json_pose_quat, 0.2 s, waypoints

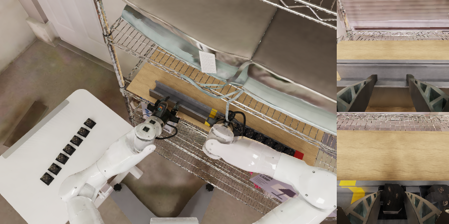R 480 -240 242, 61 -35 -71, -50 -87 0, 30. L 575 -12 238, 81 -44 -39, -47 -88 0, 48. Camera 72 22 1206, 43 -2 -90, 0 -100 2
{"right": {"position": [0.480, -0.240, 0.242], "rotation": [0.098, 0.892, -0.239, 0.371], "gripper": 0.030}, "left": {"position": [0.575, -0.012, 0.238], "rotation": [0.137, 0.808, -0.203, 0.536], "gripper": 0.048}}

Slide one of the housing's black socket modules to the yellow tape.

{"right": {"position": [0.493, -0.217, 0.243], "rotation": [0.096, 0.892, -0.237, 0.373], "gripper": 0.028}, "left": {"position": [0.572, -0.010, 0.224], "rotation": [0.134, 0.815, -0.205, 0.525], "gripper": 0.047}}
